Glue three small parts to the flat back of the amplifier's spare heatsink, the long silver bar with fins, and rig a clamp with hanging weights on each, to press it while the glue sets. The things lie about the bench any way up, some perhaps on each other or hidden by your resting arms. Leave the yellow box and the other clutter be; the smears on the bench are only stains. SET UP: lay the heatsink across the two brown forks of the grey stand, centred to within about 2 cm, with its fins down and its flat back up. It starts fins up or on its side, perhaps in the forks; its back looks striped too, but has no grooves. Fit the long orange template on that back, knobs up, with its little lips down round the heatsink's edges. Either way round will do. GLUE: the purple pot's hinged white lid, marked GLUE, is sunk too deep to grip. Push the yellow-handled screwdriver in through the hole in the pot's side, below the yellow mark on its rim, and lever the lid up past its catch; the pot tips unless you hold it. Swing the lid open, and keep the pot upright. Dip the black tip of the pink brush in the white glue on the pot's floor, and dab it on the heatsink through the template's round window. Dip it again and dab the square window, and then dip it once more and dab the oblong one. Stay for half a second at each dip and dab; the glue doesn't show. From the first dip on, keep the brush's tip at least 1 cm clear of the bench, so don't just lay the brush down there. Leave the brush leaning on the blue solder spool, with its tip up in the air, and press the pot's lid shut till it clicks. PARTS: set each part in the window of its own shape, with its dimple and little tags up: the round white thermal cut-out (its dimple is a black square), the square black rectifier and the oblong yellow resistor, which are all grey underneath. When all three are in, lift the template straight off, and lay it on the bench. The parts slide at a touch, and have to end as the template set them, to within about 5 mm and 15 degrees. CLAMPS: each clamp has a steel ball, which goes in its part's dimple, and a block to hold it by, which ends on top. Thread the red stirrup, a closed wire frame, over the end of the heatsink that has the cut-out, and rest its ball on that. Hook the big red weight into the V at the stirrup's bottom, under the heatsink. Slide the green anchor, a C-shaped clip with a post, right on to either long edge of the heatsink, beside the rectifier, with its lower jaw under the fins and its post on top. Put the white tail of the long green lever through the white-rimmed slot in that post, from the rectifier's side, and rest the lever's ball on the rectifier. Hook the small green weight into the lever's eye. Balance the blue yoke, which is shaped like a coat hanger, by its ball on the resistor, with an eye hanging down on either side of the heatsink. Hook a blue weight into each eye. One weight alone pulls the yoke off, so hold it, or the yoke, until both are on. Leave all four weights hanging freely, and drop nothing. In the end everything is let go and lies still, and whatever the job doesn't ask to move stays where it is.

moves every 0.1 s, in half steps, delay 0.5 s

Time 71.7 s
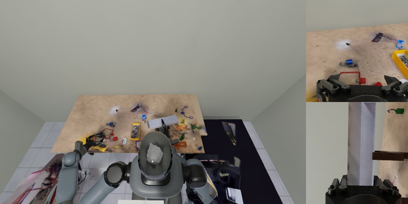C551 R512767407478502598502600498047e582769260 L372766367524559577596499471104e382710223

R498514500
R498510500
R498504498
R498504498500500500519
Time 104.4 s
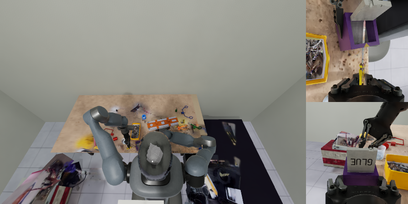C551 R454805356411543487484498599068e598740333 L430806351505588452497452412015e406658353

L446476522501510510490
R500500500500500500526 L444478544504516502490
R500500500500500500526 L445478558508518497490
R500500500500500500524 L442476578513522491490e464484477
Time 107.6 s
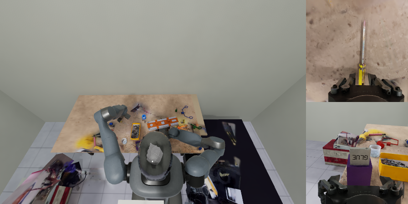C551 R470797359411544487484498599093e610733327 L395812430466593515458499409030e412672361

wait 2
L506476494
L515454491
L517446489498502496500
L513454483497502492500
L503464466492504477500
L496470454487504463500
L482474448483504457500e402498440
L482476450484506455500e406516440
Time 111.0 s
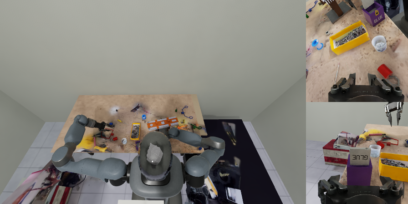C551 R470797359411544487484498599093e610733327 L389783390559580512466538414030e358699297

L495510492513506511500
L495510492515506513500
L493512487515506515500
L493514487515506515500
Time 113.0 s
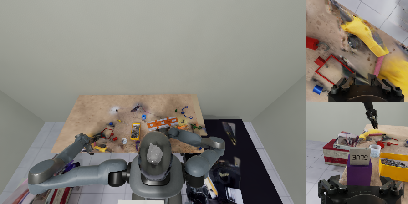C551 R470797359411544487484498599093e610733327 L349798368488589543411509455030e361668271

L504500500
hold
hold
hold
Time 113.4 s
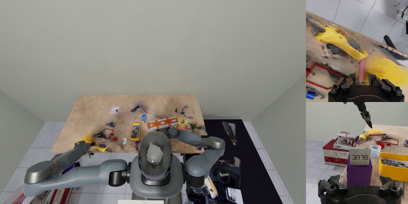C551 R470797359411544487484498599093e610733327 L343798360479586547408499462030e363662270

L497520510
L492538519
L493532517
L489524513
L489524513
L493526511
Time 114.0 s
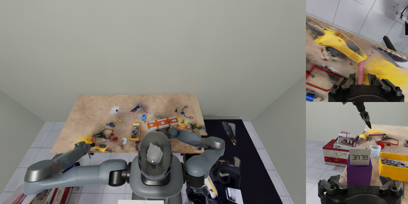C551 R470797359411544487484498599093e610733327 L343799361480586547407499462030e362663271

L491516509
L493514507
L496514506
L498514506
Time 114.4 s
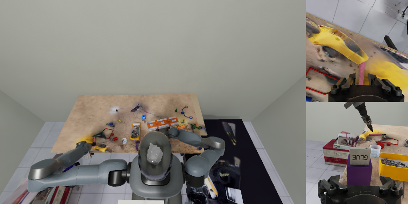C551 R470797359411544487484498599093e610733327 L342806364480586548407500462030e360668274

L496510506
L496510506
L498508504
L500508502
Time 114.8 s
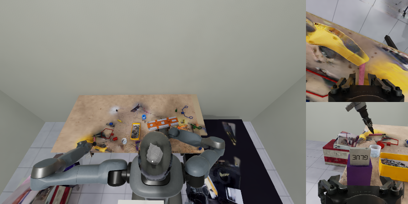C551 R470797359411544487484498599093e610733327 L341809366480586547407500462030e359672275

L498508502
L498506502500500500470
L498502500500500500470
L500502500500500500480
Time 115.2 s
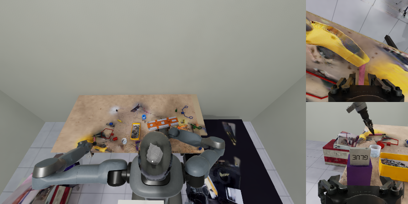C551 R470797359411544487484498599093e610733327 L341810367480586548407500462030e359674276

L502502500500500500487
L500502500500500500487
L500502500500500500487
hold
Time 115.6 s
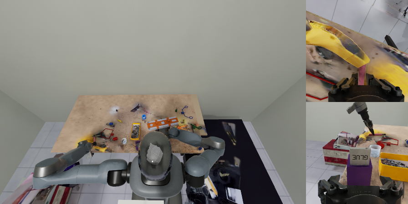C551 R470797359411544487484498599093e610733327 L340811367480586547408500462013e359675276

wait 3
L506478498
L510456497498498498490
L528442498495494492490
L546444498493490485490
L575442494490486477490
L591440489486482471490
L603438492486480469490
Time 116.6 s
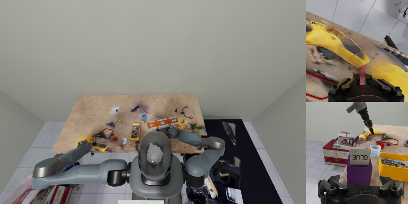C551 R470797359411544487484498599093e610733327 L341808366480586546408500461013e359672275

L601438490486480469490e513468491
L599444490484480469490e510470499
L593450487484482473490
L593456487484482473490
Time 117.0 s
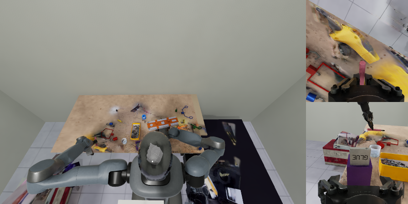C551 R470797359411544487484498599093e610733327 L354797364490592537414510450013e362665271

L593458489484482473490
L597462492482480472490
L605466492480478470490
L615468495480476468490e494510524
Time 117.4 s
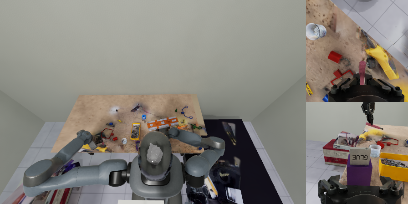C551 R470797359411544487484498599093e610733327 L374786361506596526427522436014e363661270

L621470496479474466490e490518527
L627476494475474466490
L631480496473474466490
L633480499475474466490
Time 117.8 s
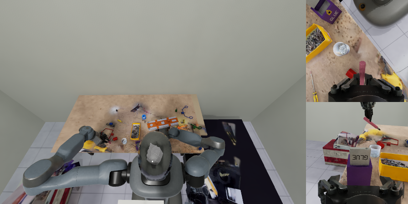C551 R470797359411544487484498599093e610733327 L395779358524596515443526422014e363662271

L633480497475472466490
L633480495473472466490
L631480494473474464490
L609484497480478470490
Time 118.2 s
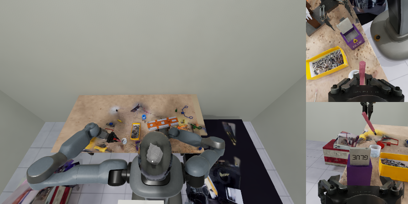C551 R470797359411544487484498599093e610733327 L421773357545589505467522408014e360669276

L584488499484482479490
L563492495487488483490
L548492496491492487490
L522498498494496494490
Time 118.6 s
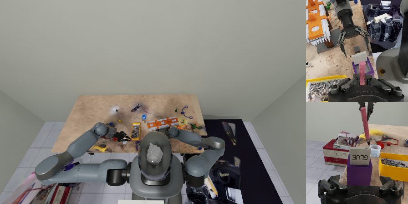C551 R470797359411544487484498599093e610733327 L448769357566575500491508401014e357683281

L508498499
hold
hold
hold
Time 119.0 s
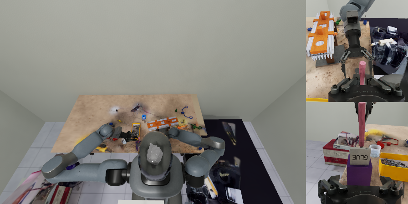C551 R470797359411544487484498599093e610733327 L462767357575567501502499400014e357692283

L494524498
L488548497
L488554497
L490544499
L494532502
L498524502
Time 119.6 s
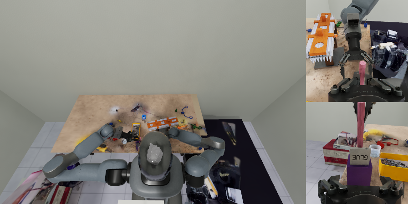C551 R470797359411544487484498599093e610733327 L462768357575566501502499400014e357695284

L500512502
L498508500
L496508502
L496508502
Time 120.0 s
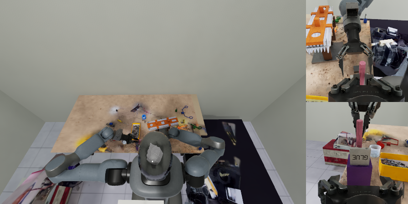C551 R470797359411544487484498599093e610733327 L461778356575566500502498400014e357697285

L494508502
L494508502
L494508502
L494508502
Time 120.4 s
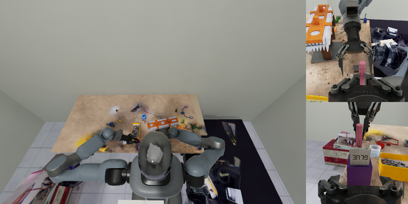C551 R470797359411544487484498599093e610733327 L461778356576565500502498400013e357698285

L494508502
L494508502
L494508502
L494508502
L498484502
L504458502
L513418513502502502490
L516398523504506504490
L517386543506510506490
L520382556506514504490
L530390573506508498490
L540402583504502494490
L559426587501498486490
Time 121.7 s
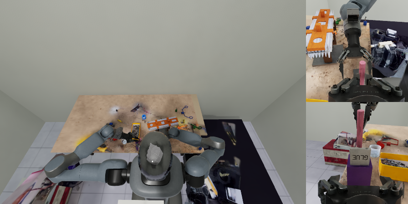C551 R470797359411544487484498599093e610733327 L463766358574567499501497400013e358700287

L571440592500492480490
L568466582499490482490e536526571
L560476573499490484490e528512554
L548488556499492486490
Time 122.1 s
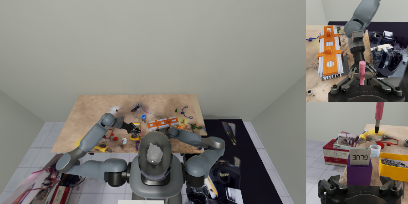C551 R470797359411544487484498599093e610733327 L469745369573568495494499400013e363715300

L538494547499494488490
L520520528500496494490
L509542513e494496496
L502542504e489486489
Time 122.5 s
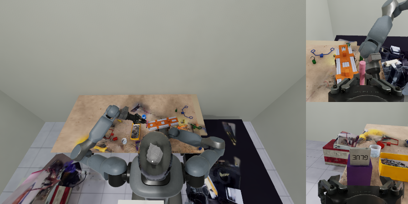C551 R470797359411544487484498599093e610733327 L483736385582557499499499400013e371724316

L498530502
L498512502
L498508502
L498508502
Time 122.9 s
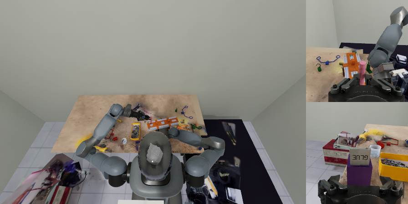C551 R470797359411544487484498599093e610733327 L488739391585553501502499400013e374726320

L498508502
L498508502
L498508502
L498508502
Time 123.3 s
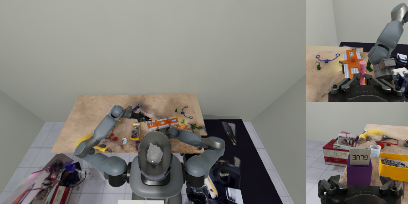C551 R470797359411544487484498599093e611732326 L488742391585553501502499400013e373725319

L498508502
L498508502
L498508502
L498508502
L498508502
R522488496504504506500 L496490502
R543476491507506513500 L496474500
R563470487511510517500 L489464489500504500490
R565460485512510521500 L483462481500508500490
R576458482512510521500 L467482463500514502490e475458486
R580458482512512523500 L454498448500518504490e470452476
R593456485512518523500e550462406 L431530432499526508490
R605456488512522523500e546456401 L422546420500534506490
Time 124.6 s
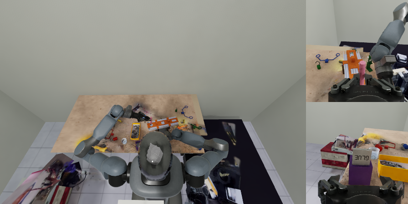C551 R477793358407537492488491599093e616729320 L488739390585553500501498400014e372723319

R609460497508526521500 L418560425500534506490
R604470502505528516500 L419564429500532506490
R588480509501526510500 L434554443500526504490
R573486510497522508500 L447546456500520504490e481442484
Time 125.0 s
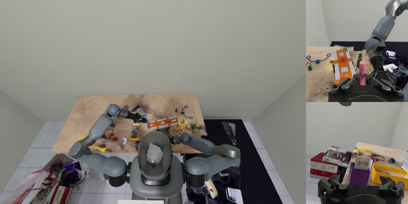C551 R493783355402521504500481598093e626722305 L479738379583555487486498401014e368717315

R555488510498518506500 L464540469500514500490
R548496508498516502500 L478538480500508496490
R544498507496516502500 L485540481498508496490
R544496507496516504500 L483540481496508496490
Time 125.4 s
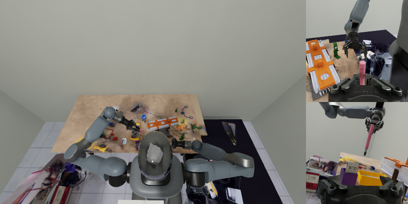C551 R514776356403508523521477595093e633713290 L463750364576557468463497407014e364713309

R553494512496518504500 L487546485498506494490
R561494517494522502500 L491554489498502494490
R569494518492524499500 L497558492
R573490520492524501500e500470452 L498558494496502498490
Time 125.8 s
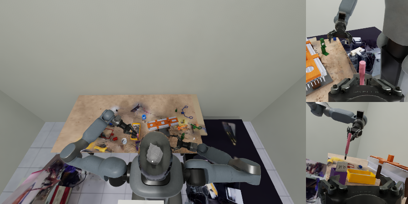C551 R524774359407506535533480592093e634710280 L458758359573556462455498411014e362707308

R572488522490524501500e499464460 L498550498
R572490522490524499500 L498548500
R565488521490522497500 L498532502
R559490519488520495500e485496433 L500520500
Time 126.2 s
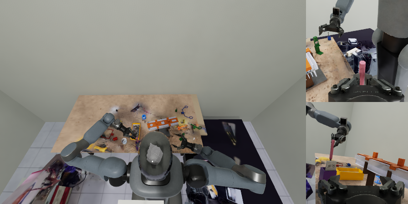C551 R536772363413506548547483587093e634706271 L456768356574553459452499412014e363708308

R566488525484522495500e470526393 L500512502e500486506
R580474534486526495500 L500510500e499484508
R585468543487528493500 L498508502
R589470541483528493500 L496508502
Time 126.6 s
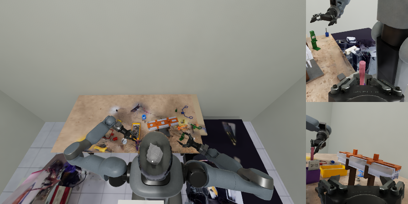C551 R551769369422509563562488578093e634700262 L456777355574552458451498413014e364711310

R599466548479532490500 L496508502
R608462553477534488500 L496508502
R595464548483528491500 L496508502e498484504
R579470538487524493500e495508492 L496508502e498482506
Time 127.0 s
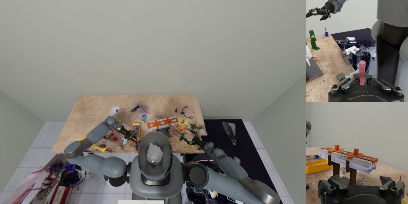C551 R566766375435521573574494567093e629701248 L456778355575551457451499413013e364710311

R560480529489518493500e496510496 L496508502
R544480524492514495500 L496508502
R521488514496506498500 L496508502
R504494506 L496508502
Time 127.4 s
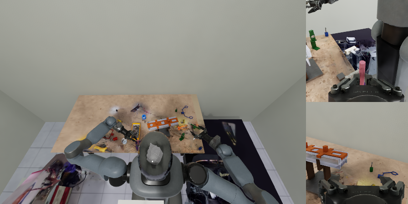C551 R587760385455537581587498550093e626700240 L457778355575551457451499413013e364709312

L496508502
L496508502
L496508502
L496508502
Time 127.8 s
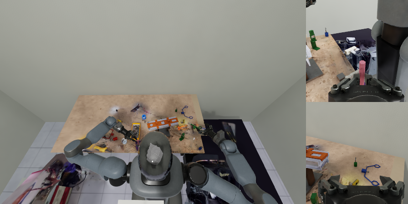C551 R596758389464544583591498540093e626701240 L457778355575551457451499413013e364707312

L496508502
L496508502
L496482502
L496456504
L502414506507498507490
L509392509513498511490
L521390512517500515490
L529406512519498520490
L544422524513494511490
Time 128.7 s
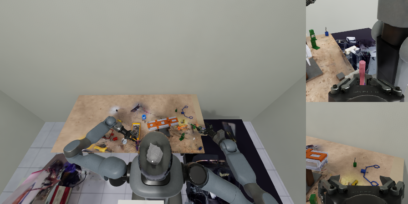C551 R596758390464544582591498541093e626701240 L456774355574552457452497413013e363706311

L558436533508490503490
L580450549500482494490
L595448562497478486490
L605454569493476483490
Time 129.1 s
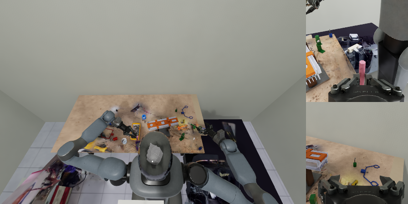C551 R596758390464544582591498541093e626701240 L459755358569563464454500411013e362700309

L608454575493472483490
L610456575493472483490
L608460575493472483490
L600476574495474492490e543536560
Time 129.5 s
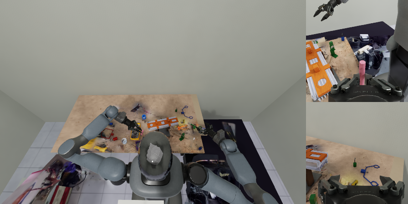C551 R596758390464544582591498541093e626701240 L475743367575561474465502406013e364700315

L592490574498476498490e549534560
L575500564500480502490
L558510553500484506490
L533530535500490504490
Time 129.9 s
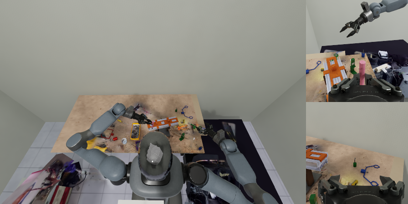C551 R596758390464544582591498541093e626701240 L498734383585550487485500401013e371704327

L517546515
L502550506
L500534502e498494498
L500514502e496488500
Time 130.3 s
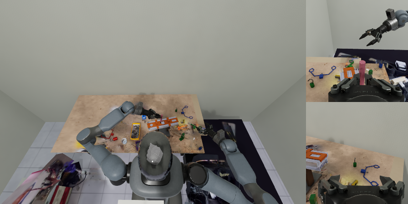C551 R596758390464544582591498541093e626701240 L513735395586551499500499400013e379709337

L496506504
L496506504
L496506504
L496506504
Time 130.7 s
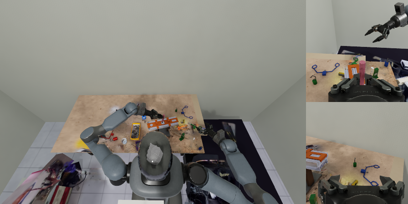C551 R596758390464544582591498541093e626701240 L516742397586551500501499400013e381710339

L496506504
L496506504
L496506504
L498506504
L498506502
L498506502
L498506504
L496482502
L494458500
L481446482498504504490
L473448466498508504490
L454462450495512508490
L441472435493518509490e468454471
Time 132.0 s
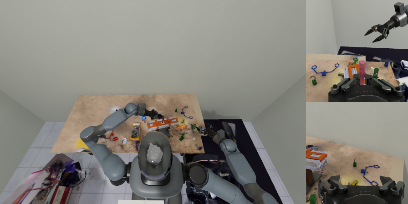C551 R596758390464544582591498541093e626701240 L515742397585552500501498400013e380708339

L420486423493522513490e465452461
L404500416495524518490
L400520420498524522490
L404532424500526522490
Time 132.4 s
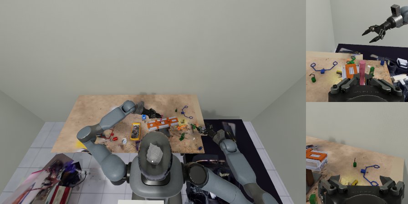C551 R596758390464544582591498541093e626701240 L509734391583556495497495400014e377703336

L409540429502526520490
L413544435505524516490
L425560438504524504490
L435576439504524496490
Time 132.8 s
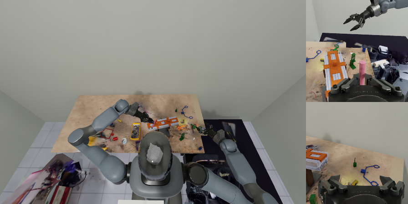C551 R596758390464544582591498541093e626701240 L489736376573566480483489402014e370696328

L450590444503522486490
L466588451504520478490
L472592468502514480490
L476592478499510486490
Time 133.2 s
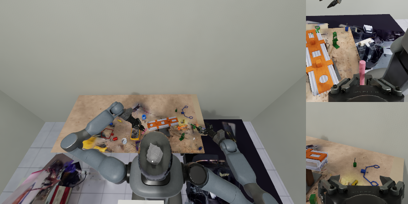C551 R596758390464544582591498541093e626701240 L471746364561574471468490406014e365694318

L483574493499506492490
L490558501
L498536506
L500526500
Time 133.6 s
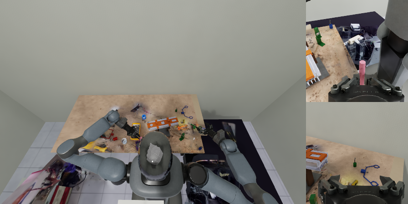C551 R596758390464544582591498541093e626701240 L461767354565567464453498412014e362698310

L502510500
L502504500
L500504502
L500504502
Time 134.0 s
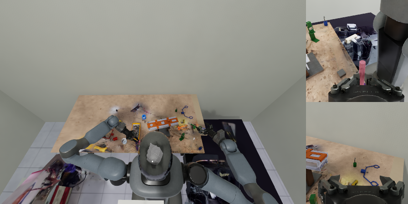C551 R596758390464544582591498541093e626701240 L459778354566565463452498412014e362701310

hold
hold
hold
hold
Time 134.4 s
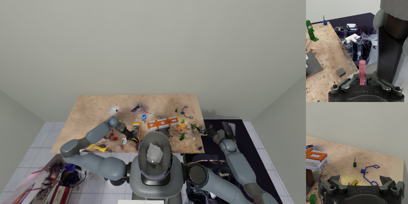C551 R596758390464544582591498541093e626701240 L460778354566565463452499412013e362701310

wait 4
L504480498
L506456496
L516418503504498502490
L521394514506496504490
L530390524506494506490
L534400533506490506490
L553416534504488502490
L568430533500488498490
L592446533497488492490
